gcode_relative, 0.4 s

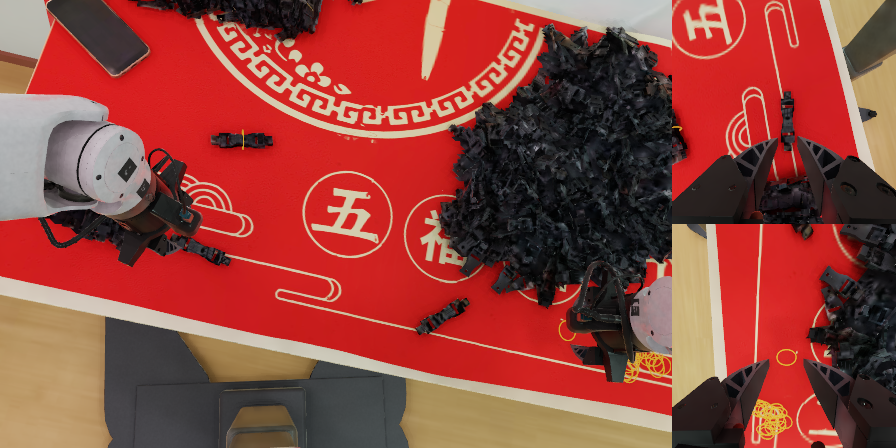R 179 -482 47, 0 1 -100, 99 -11 0, 46. L 328 119 48, -10 -24 -97, -91 42 -1, 35. Camera 139 -4 851, 25 -13 -96, -3 -99 12

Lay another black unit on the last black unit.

T1 G91 G1 X0.0 Y0.0 Z0.0 A0.0 B0.0 C0.0 S46.0
T2 G91 G1 X0.0 Y0.8 Z-23.9 A0.0 B0.0 C0.0 S35.9
